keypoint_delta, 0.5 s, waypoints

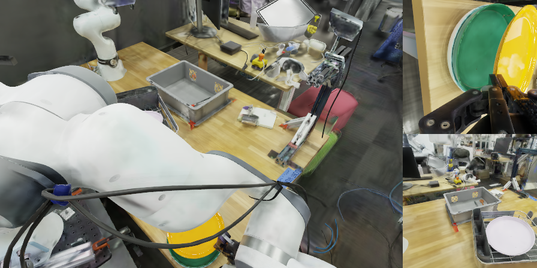R 50 705 244, -49 74 46, -54 -67 51, 4. Camera 822, 0 71 70, 100 0 0

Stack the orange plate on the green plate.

R496503501499496505504502500
